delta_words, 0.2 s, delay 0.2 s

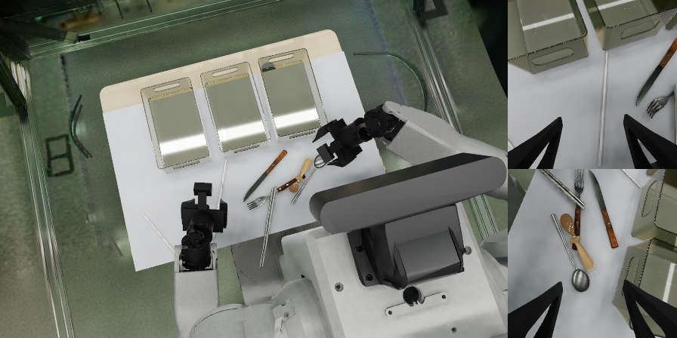R 190 1005 247, -49 86 -16, -53 -15 83, 72. L -131 1007 103, 1 81 59, 100 3 -5, 71. Camera 1124, 0 98 19, 100 0 0

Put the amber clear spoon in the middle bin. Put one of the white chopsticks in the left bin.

R left 17 down 9 near 12 tipaway 1 ccw 17 tipright 7 close 9 L right 11 down 17 near 22 tipnear 6 cw 4 close 10
